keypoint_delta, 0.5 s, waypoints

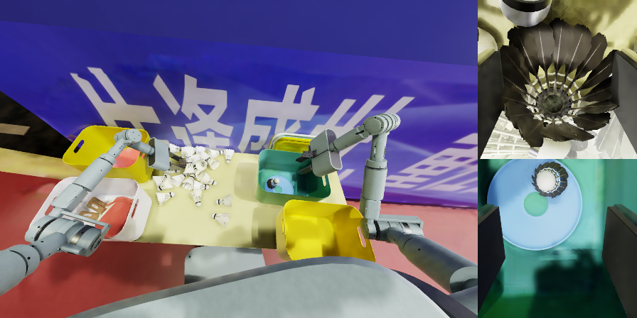R 303 592 346, -26 96 12, 11 -10 99, 51. L -283 794 456, 48 86 15, -27 -1 96, 54. Base. Head -11 58. Camera 850, 5 85 53, 100 -6 0

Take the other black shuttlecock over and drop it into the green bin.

R500500500500500505499500496 L494431494498500500490506508 E500500
